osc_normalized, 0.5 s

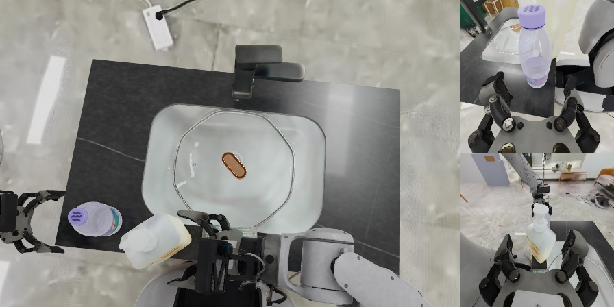R 202 87 277, 0 98 -17, 100 0 0, 105. L 221 341 114, 16 -93 -33, -99 -17 -1, 106. Camera 231 -4 900, 21 2 -98, 11 -99 0

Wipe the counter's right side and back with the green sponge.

[0.006, -0.241, -0.334, -0.245, -0.041, 0.066, -0.75, -0.061, 0.349, 0.186, 0.000, 0.000, 0.000, -0.77]
